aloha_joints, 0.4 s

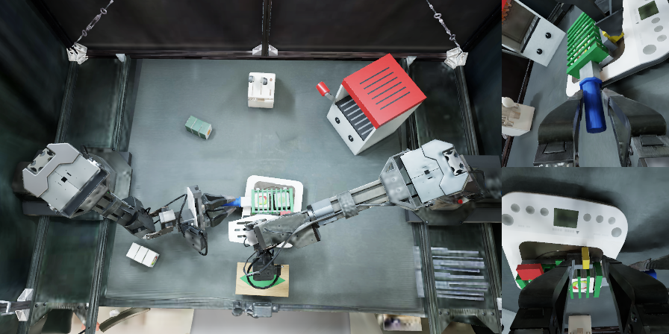R joints 19 33 -15 -14 74 -70, -107 12 69, 23 3 -97, -6 100 2, 29. L joints -36 24 57 -57 -70 57, -56 86 53, 30 -91 -27, -69 -2 -72, 20. Camera -250 27 990, 30 1 -95, 2 -100 0
[-0.623, 0.416, 0.991, -0.995, -1.216, 0.999, 0.31, 0.323, 0.578, -0.264, -0.239, 1.291, -1.217, 0.46]

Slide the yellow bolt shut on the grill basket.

[-0.624, 0.418, 0.994, -0.996, -1.213, 0.999, 0.00, 0.331, 0.527, -0.140, -0.245, 1.246, -1.185, 0.44]
